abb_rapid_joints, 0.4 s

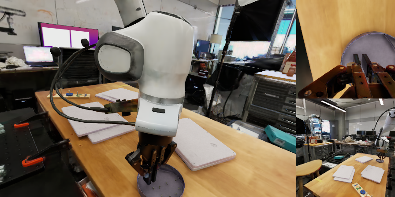R joints -19 26 -25 -137 30 157 28, 325 -357 31, -2 2 -100, 99 -12 -2, 7. Camera 107 -541 333, 67 66 -34, 72 -69 8
MoveAbsJ [-18.6,26.1,-24.8,-136.7,30.1,157.1,27.6], vmax, fine, tool0;
g_MoveTo 7.2;

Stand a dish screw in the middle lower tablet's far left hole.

MoveAbsJ [-20.4,28.3,-22.5,-135.9,32.5,159.9,26.6], vmax, fine, tool0;
g_MoveTo 7.5;
